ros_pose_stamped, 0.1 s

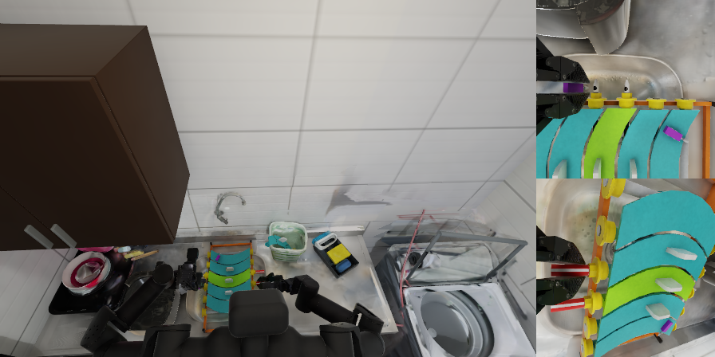R 389 -11 43, 32 58 -75, 89 7 44, 16. L 351 294 108, 17 2 -98, 7 -100 -1, 13. Camera -107 -14 1352, 70 -3 -72, -1 -100 3
right_pose: {position: {x: 0.3888, y: -0.0113, z: 0.0425}, orientation: {x: -0.585, y: -0.728, z: -0.352, w: 0.060}}
right_gripper: {position: 0.0160}
left_pose: {position: {x: 0.3509, y: 0.2940, z: 0.1080}, orientation: {x: -0.996, y: -0.033, z: -0.087, w: 0.008}}
left_gripper: {position: 0.0132}

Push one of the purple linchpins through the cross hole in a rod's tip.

right_pose: {position: {x: 0.3889, y: -0.0114, z: 0.0425}, orientation: {x: -0.586, y: -0.728, z: -0.351, w: 0.060}}
right_gripper: {position: 0.0000}
left_pose: {position: {x: 0.3547, y: 0.2934, z: 0.1018}, orientation: {x: -0.996, y: -0.036, z: -0.078, w: 0.003}}
left_gripper: {position: 0.0000}
